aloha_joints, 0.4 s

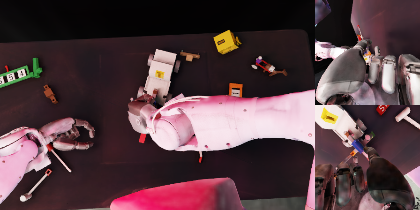R joints 108 -17 -38 104 -124 17 -10, 397 32 108, 47 -19 -86, -36 -93 1, 35, tips -54 -66 200, -49 -110 200, -28 -75 101, -8 -76 93, 11 -84 84. L joints 64 -71 -6 91 -63 13 15, 335 225 66, -39 -71 -58, 84 -3 -53, 20, tips -46 80 194, -45 108 192, -28 79 97, -7 80 91, 12 87 82. Camera 240 24 946, 20 -2 -98, -11 -99 0
[1.118, -1.239, -0.102, 1.585, -1.108, 0.228, 0.255, 0.20, -0.046, 0.080, 0.194, -0.045, 0.108, 0.192, -0.028, 0.079, 0.097, -0.007, 0.080, 0.091, 0.012, 0.087, 0.082, 1.881, -0.298, -0.656, 1.808, -2.172, 0.290, -0.171, 0.37, -0.054, -0.066, 0.200, -0.049, -0.110, 0.200, -0.028, -0.075, 0.101, -0.008, -0.076, 0.093, 0.011, -0.084, 0.084]

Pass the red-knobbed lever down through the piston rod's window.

[1.159, -1.263, -0.113, 1.567, -1.362, 0.209, 0.390, 0.23, -0.046, 0.081, 0.193, -0.044, 0.107, 0.192, -0.028, 0.079, 0.096, -0.007, 0.080, 0.091, 0.012, 0.087, 0.082, 1.881, -0.298, -0.656, 1.808, -2.172, 0.290, -0.171, 0.39, -0.053, -0.067, 0.200, -0.049, -0.110, 0.200, -0.028, -0.075, 0.101, -0.008, -0.076, 0.093, 0.011, -0.084, 0.084]
